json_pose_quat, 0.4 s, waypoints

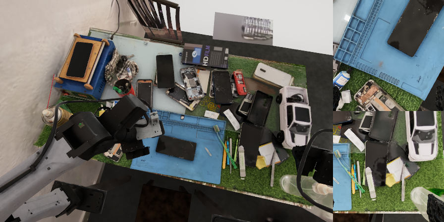R 273 -356 298, 45 0 -89, -3 -100 -1, 94. L 262 92 170, 19 -29 -94, -90 -44 -4, 94. Camera 183 -2 746, 28 5 -96, 19 -98 0
{"right": {"position": [0.273, -0.356, 0.298], "rotation": [0.001, -0.973, 0.014, -0.232], "gripper": 0.094}, "left": {"position": [0.262, 0.092, 0.170], "rotation": [0.075, 0.833, -0.525, 0.159], "gripper": 0.094}}

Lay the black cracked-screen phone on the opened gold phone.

{"left": {"position": [0.254, 0.012, 0.095], "rotation": [0.119, 0.707, -0.687, 0.122]}}
